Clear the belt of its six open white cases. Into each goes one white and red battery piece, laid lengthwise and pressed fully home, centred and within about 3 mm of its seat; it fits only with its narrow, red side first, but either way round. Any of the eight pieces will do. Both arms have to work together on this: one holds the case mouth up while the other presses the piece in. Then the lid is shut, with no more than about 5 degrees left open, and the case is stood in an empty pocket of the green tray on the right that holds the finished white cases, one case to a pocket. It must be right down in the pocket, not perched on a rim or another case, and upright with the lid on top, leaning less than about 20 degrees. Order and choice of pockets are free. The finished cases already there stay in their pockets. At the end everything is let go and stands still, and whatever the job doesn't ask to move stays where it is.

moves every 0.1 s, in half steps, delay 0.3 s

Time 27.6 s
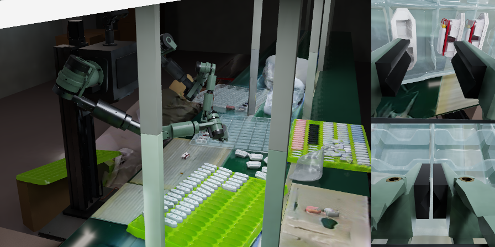C520 R546706746520564574597500474002e461658647 L524702770486594469474467409039e519659860

L499476455
L490486427498498497500
L486502447e503522443
L483514475e488522472
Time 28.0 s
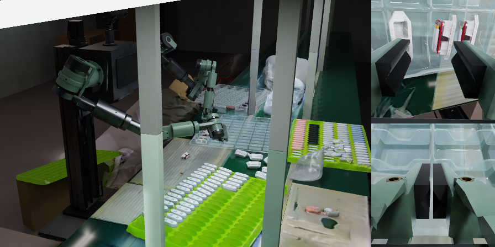C520 R546706746520564574597500474002e461658647 L525697765487594470474467409039e522659855

L491510489
hold
hold
hold
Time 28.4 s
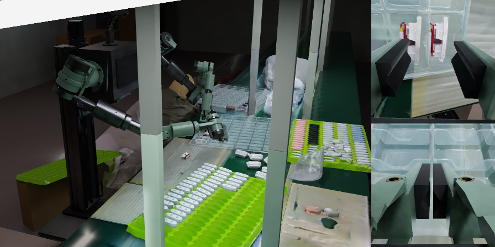C520 R546706746520564574597500474002e461658647 L522698757488594469474466409039e523662847

L491504489
L482508476
L477512469498500501500
L475512466
L484512479
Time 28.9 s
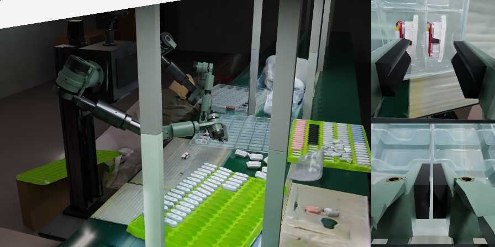C520 R546706746520564574597500474002e461658647 L521699756488594469475466409039e522663845

L497510495
L501506504
L502504506e486510504
Le488510501
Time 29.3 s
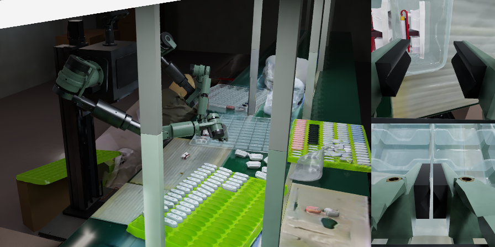C520 R546706746520564574597500474002e461658647 L517702751487594468475466410039e521666841

hold
hold
hold
L500504500498500501500
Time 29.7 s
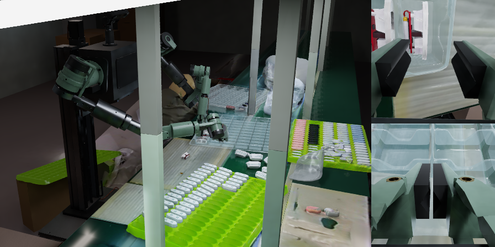C520 R546706746520564574597500474002e461658647 L517702751487594467475465410039e519667842

L500508500
L501508504
L503506508
L507506507
L510506508
